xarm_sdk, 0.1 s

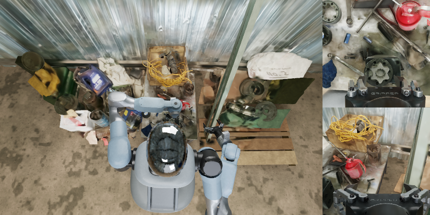R 294 -339 252, 79 20 -59, 26 -97 2, 104. L 321 -62 181, 0 -1 -100, 6 -100 1, 62. Camera -26 18 1388, 35 1 -94, 3 -100 0
right.set_servo_cartesian([294.4, -338.9, 252.1, 177.7, -54.1, 17.0])
right.set_gripper_position(850)
left.set_servo_cartesian([320.9, -62.0, 180.9, 179.6, -0.1, 3.2])
left.set_gripper_position(512)

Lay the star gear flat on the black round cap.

left.set_servo_cartesian([317.7, -64.8, 179.7, 179.7, 0.0, 3.0])
left.set_gripper_position(505)
